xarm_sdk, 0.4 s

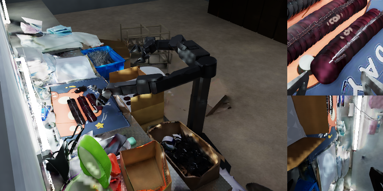R 374 -238 237, 93 2 -37, 37 -1 93, 99. L 697 -6 60, 41 -45 -79, -57 -80 16, 76. Camera 914 1482 1116, -28 -78 -56, -94 34 0
right.set_servo_cartesian([374.4, -238.5, 236.9, 111.4, -0.9, 91.1])
right.set_gripper_position(844)
left.set_servo_cartesian([697.3, -5.9, 59.7, 168.4, -35.9, -28.7])
left.set_gripper_position(642)

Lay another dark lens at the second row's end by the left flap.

right.set_servo_cartesian([373.9, -237.6, 238.9, 111.4, -0.9, 91.1])
right.set_gripper_position(849)
left.set_servo_cartesian([710.9, 3.8, 33.0, 168.4, -36.3, -27.1])
left.set_gripper_position(652)
